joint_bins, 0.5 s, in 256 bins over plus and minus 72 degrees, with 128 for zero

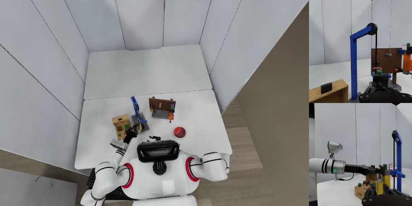R joints 4 106 -160 -65 -156 50 177, 261 40 162, 53 85 0, 85 -53 0, 26. L joints 20 -108 124 80 6 34 -20, 360 143 174, 88 -47 -11, -47 -88 0, 9. Camera -112 20 1326, 49 -3 -87, -10 -100 -2

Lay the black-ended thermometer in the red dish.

128 128 128 128 128 128 128 106 138 138 132 147 127 123 123 0
